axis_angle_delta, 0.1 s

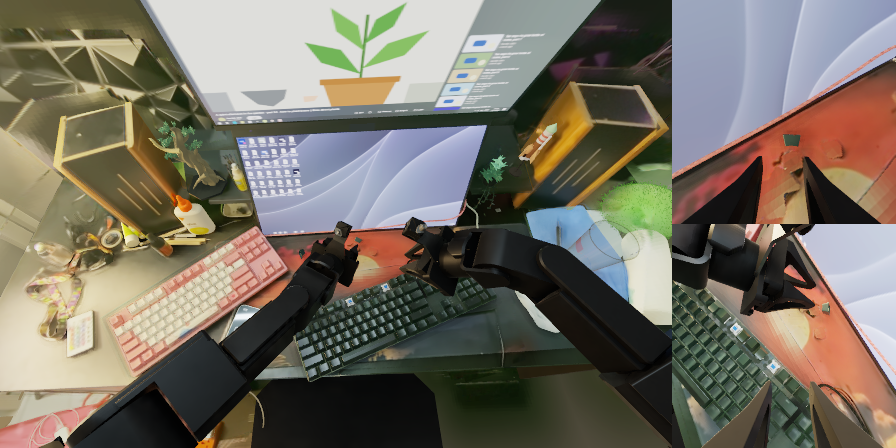R 443 -111 133, 29 55 -78, 91 -42 5, 28. L 529 -3 36, 74 -43 -51, -51 -86 -1, 31. Base. Camera 218 24 655, 51 0 -86, -1 -100 -1

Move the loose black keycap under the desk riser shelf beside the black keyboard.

right position: 0.6 -2.5 0.6; rotation: 0.08 -0.03 -1.00 5.9; gripper: 3.0
left position: 0.4 -0.1 -0.8; rotation: 0.83 0.55 0.10 0.6; gripper: 3.3
base: 0.0 0.0 0.0
